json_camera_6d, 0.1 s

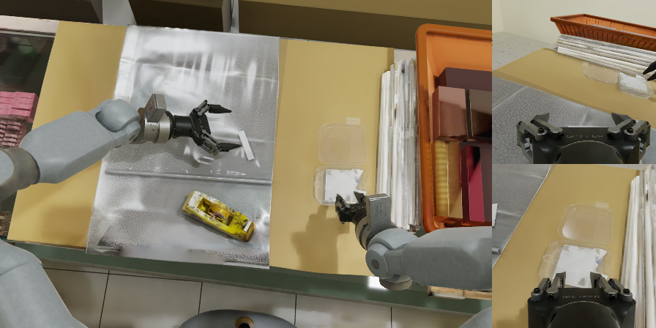R 241 74 1143, -8 -32 95, 99 -13 4, 40. L -24 -89 1184, 88 0 47, 25 86 -45, 102. Camera 1155, 0 -33 -94
{"right": {"position": [0.241, 0.074, 1.143], "rotation": [-0.110, -0.940, -0.324, 0.990, -0.131, 0.045], "gripper": 0.040}, "left": {"position": [-0.024, -0.089, 1.184], "rotation": [0.404, -0.514, -0.756, 0.247, 0.858, -0.451], "gripper": 0.102}}

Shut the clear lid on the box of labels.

{"right": {"position": [0.240, 0.074, 1.144], "rotation": [-0.108, -0.940, -0.323, 0.991, -0.129, 0.045], "gripper": 0.040}, "left": {"position": [0.033, -0.085, 1.207], "rotation": [0.427, -0.454, -0.782, 0.189, 0.890, -0.414], "gripper": 0.102}}
